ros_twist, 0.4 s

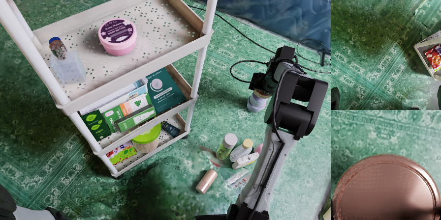R 500 -455 135, 34 -15 -93, -41 -91 0, 82. L 269 395 489, 46 -1 -89, 2 -100 2, 98. Camera -35 -34 945, 49 -2 -87, -4 -100 0

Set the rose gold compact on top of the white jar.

right_twist: {linear: {x: -0.015, y: 0.008, z: -0.019}, angular: {x: 0.03, y: 0.05, z: -0.01}}
right_gripper: {position: 0.078}
left_twist: {linear: {x: 0.000, y: 0.000, z: 0.000}, angular: {x: 0.00, y: 0.00, z: 0.00}}
left_gripper: {position: 0.098}
